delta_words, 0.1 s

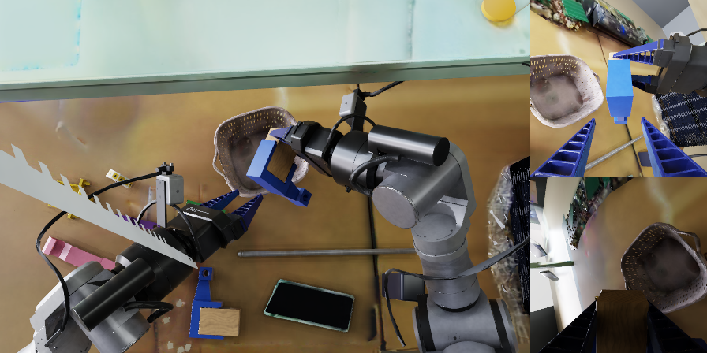R 33 690 238, -57 66 49, 62 74 -27, 54. L -34 666 130, 63 41 66, 70 -67 -26, 59. Camera 924, 0 97 24, 100 0 0

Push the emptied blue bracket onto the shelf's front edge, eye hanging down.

R right 0 tipaway 0 close 41 L right 10 down 5 away 9 tipaway 0 close 1
